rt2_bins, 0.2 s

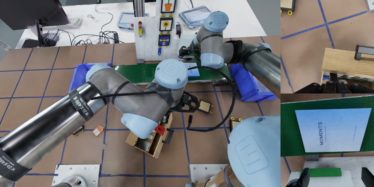R 702 -290 189, 31 -1 -95, 5 100 0, 86. L 340 -112 250, -3 -8 -100, -95 30 0, 0. Camera 183 -26 814, 41 5 -91, -1 -100 -6

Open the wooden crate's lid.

0 128 128 128 128 128 128 3 128 145 135 129 130 144 255
